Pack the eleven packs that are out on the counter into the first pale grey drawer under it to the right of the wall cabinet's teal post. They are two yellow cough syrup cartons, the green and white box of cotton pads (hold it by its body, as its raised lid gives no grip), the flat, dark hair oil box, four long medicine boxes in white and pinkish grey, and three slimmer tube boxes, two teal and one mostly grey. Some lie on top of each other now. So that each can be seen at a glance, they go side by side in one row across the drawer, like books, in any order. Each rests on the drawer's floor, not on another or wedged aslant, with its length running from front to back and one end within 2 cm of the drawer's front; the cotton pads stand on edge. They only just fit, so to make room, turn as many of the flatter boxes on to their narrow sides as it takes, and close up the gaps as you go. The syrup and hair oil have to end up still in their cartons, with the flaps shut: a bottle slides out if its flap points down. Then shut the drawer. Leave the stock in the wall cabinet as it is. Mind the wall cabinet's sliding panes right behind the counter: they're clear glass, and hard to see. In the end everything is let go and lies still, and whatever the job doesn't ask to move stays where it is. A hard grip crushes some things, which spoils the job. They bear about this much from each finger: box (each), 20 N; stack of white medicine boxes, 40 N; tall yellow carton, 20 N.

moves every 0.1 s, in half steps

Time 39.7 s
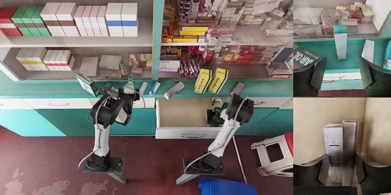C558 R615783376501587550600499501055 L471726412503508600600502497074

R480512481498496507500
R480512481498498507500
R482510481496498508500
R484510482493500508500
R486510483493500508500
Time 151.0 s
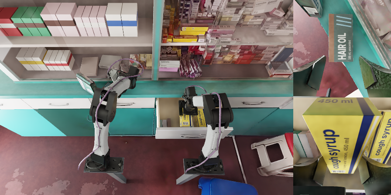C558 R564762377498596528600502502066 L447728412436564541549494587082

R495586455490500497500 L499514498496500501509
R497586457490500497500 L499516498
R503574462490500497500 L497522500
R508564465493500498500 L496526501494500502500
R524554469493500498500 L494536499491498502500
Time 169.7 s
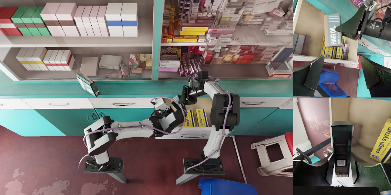C558 R552731384442579519581558507035 L538706360529547583570431515086

R501542502518508465500 L388496520491482517500
R502542506520510464500 L386502529489480519500
R506526513519510472500 L408514522489486519500
R507526512519510472500 L412518518489488519500
R507528512520510471500 L411516519488488520500
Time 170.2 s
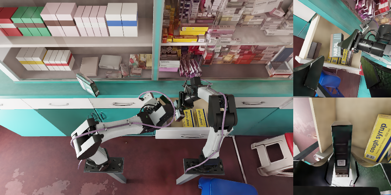C558 R551742380458588520591542507035 L522701365519550585571434523086

R505540506520510467500 L399514527486488521500
R504528505517508474500 L418512519486492518500
R507524512519508475500 L420514515486494518500
R510524515520510477500 L419518513485496520500
R509532511517510474500 L405518522485494522500
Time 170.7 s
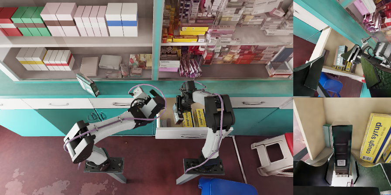C558 R550750378474593524596526506035 L506699372507553585572438533086

R505526506514508479500 L422516514485496520500
R506528508514508479500 L425516511485496520500
R509536505512508480500 L423516512482496519500
R510544500510508477500 L409510521482494519500
R509540498508508481500 L427506514487496516500
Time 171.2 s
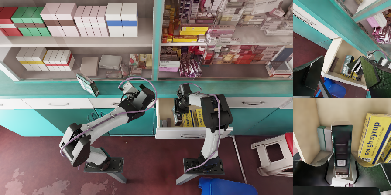C558 R549754377482595526598517506035 L492699378496557582573445541086

R509536498509508483500 L433498512487498513500
R510532500509508483500 L433494515487498513500
R508532501511508481500 L417492524486494514500
R508528501509506485500 L436490520489496511500
R510524500509506485500 L441486519489498511500
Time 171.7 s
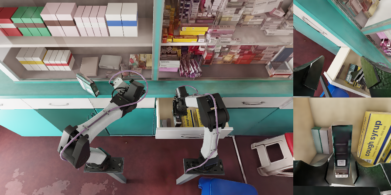C558 R549759376490596527599509505035 L477698384486559579573452549086

R511522501510506487500 L436488520489498511500
R510522500509506485500 L420486525487496513500
R509520498509506488500 L438490518487498510500
R509520498507506489500 L441492519487498510500
R512516499508506491500 L439494520486498511500
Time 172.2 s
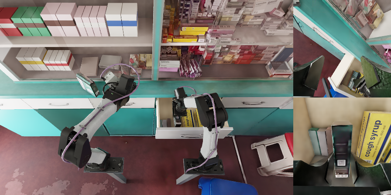C558 R549761376494596527600505504035 L464694390478560577572457554086

R510518500508506491500 L423496528484494512500
R510516500508504491500 L441504522483498511500
R508514501507504492500 L443512522481498512500
R510512500507504492500 L440516524480498511500
R510510500507504492500 L425510531481494512500
